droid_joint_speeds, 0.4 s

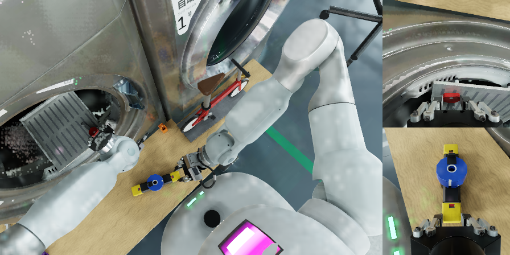R joints 29 49 -105 123 81 -18 18, 312 -7 262, 18 48 -86, 94 -34 1, 37. L joints -40 -66 99 -101 36 19 59, 616 125 387, 69 16 -71, -22 98 0, 34. Camera 203 13 1180, 23 -20 -95, -66 -75 0

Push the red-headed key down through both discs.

[0.00, 0.00, 0.00, 0.00, 0.00, 0.00, 0.00, 0.79, -0.14, 0.11, -0.08, -0.33, -0.15, 0.07, 0.17, 0.82]
